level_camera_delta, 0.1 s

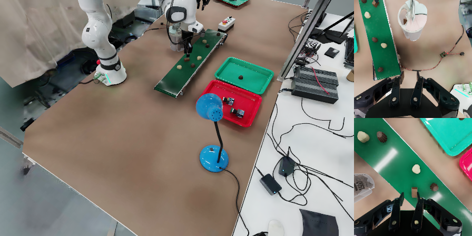R 53 749 1073, 0 100 0, 28 0 -96, 42. L 167 645 1492, -12 98 -13, -71 0 70, 42. Camera 861, -2 81 58, 100 2 0

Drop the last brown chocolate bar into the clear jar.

R501504489500500500501 L500500500500500500499
